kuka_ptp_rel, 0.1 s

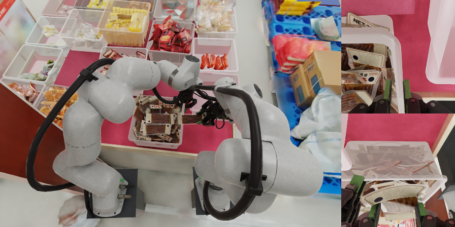R joints -10 -26 -3 -168 46 125 50, 299 -207 221, 3 62 -79, -100 6 1, 51. L joints -25 28 -20 -109 3 121 -35, 391 -134 150, -26 9 -96, -16 -99 -5, 20. Camera -158 -46 1181, 45 -1 -89, -3 -100 0

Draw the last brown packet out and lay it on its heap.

R: PTP_REL {A1 3.84, A2 0.10, A3 3.62, A4 -0.21, A5 5.63, A6 3.19, A7 2.58}
R: GRIP(10.4)
L: PTP_REL {A1 0.04, A2 -0.48, A3 -0.11, A4 0.94, A5 -0.15, A6 -1.30, A7 0.01}
L: GRIP(19.0)
